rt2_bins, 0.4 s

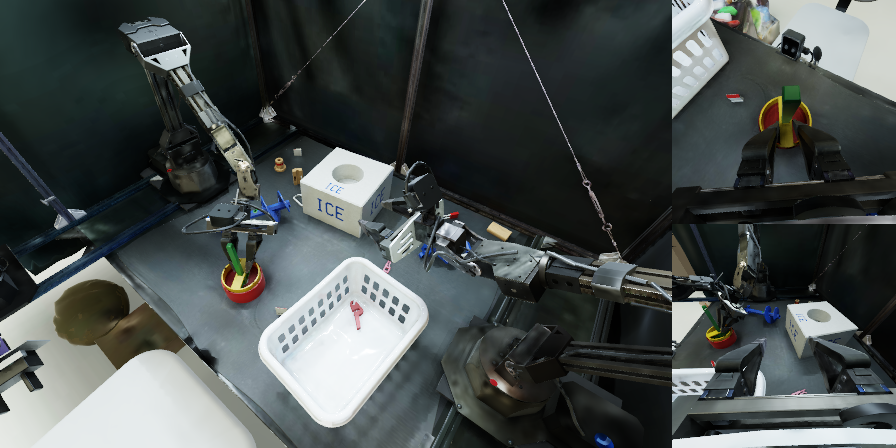R 59 -133 197, 14 96 -24, 99 -13 5, 61. L -143 76 59, -59 -35 -73, -52 85 1, 20. Camera -345 -354 654, 54 42 -73, 62 -79 0

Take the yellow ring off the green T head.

0 128 128 128 128 128 128 0 128 128 156 128 128 128 255
